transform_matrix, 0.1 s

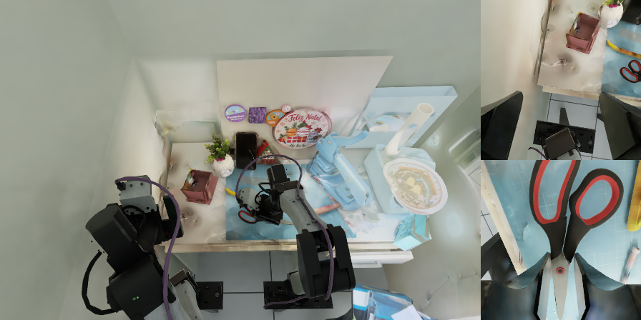R 241 -87 47, 6 40 -91, 98 -19 -2, 25. L 141 205 352, 82 12 -56, 15 -99 0, 87. Camera -84 -14 985, 51 2 -86, -1 -100 -2
right matrix: 0.187 0.981 0.059 0.241 0.896 -0.195 0.400 -0.087 0.404 -0.021 -0.915 0.047; gripper: 0.025
left matrix: 0.556 0.149 0.818 0.141 0.082 -0.989 0.125 0.205 0.827 -0.002 -0.562 0.352; gripper: 0.087

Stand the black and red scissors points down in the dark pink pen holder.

right matrix: 0.187 0.981 0.058 0.242 0.896 -0.195 0.399 -0.088 0.403 -0.023 -0.915 0.054; gripper: 0.000
left matrix: 0.556 0.149 0.818 0.141 0.082 -0.989 0.124 0.205 0.827 -0.002 -0.562 0.352
